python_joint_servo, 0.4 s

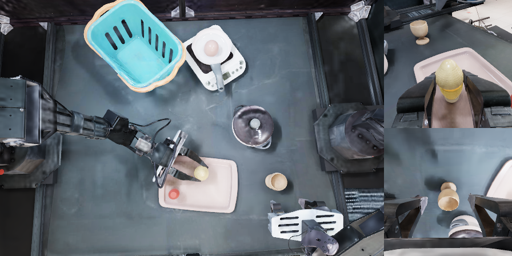R joints 44 0 29 -11 71 -39, -168 -239 99, 26 -1 -97, 1 100 -1, 63. L joints 5 32 39 38 -64 -10, -82 -28 52, -49 -85 -19, -86 50 -3, 35. Camera -94 4 739, 20 -2 -98, -4 -100 1
right.servo_j([0.774, 0.008, 0.508, -0.196, 1.234, -0.683])
right.gripper.move(0.063)
left.servo_j([0.082, 0.566, 0.678, 0.657, -1.123, -0.175])
left.gripper.move(0.035)

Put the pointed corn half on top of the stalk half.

right.gripper.move(0.064)
left.servo_j([0.081, 0.570, 0.688, 0.655, -1.131, -0.170])
left.gripper.move(0.025)
